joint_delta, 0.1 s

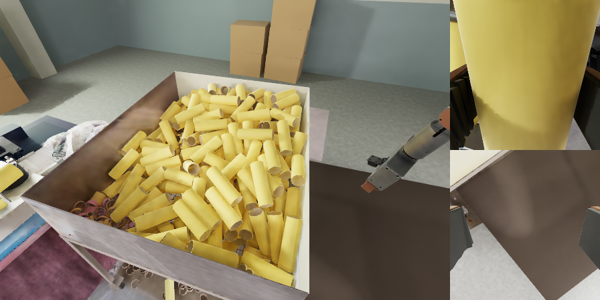R joints -62 44 97 -120 55 127 -7, 581 -452 124, 28 0 -96, 60 -78 18, 72. L joints -77 -15 65 -106 -81 103 -7, 527 700 142, 1 -2 -100, -26 -97 2, 53. Torso joints 581. Base. Camera 148 2 626, 75 0 -66, 0 -100 -1

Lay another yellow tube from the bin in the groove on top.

L522469438571543528635489
